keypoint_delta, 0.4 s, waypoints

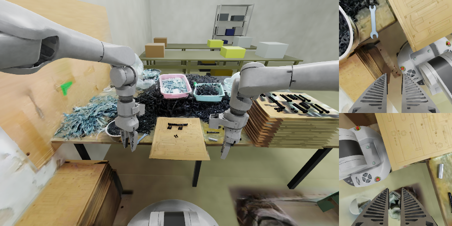R 259 525 441, 0 100 0, 34 0 94, 31. L -191 497 459, -8 99 -13, 86 0 -52, 38. Base. Camera 614, 0 55 83, 100 0 0

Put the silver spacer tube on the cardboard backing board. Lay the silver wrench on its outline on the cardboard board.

R500500500498500496501500504 L500500500503500497496500502 B520498500
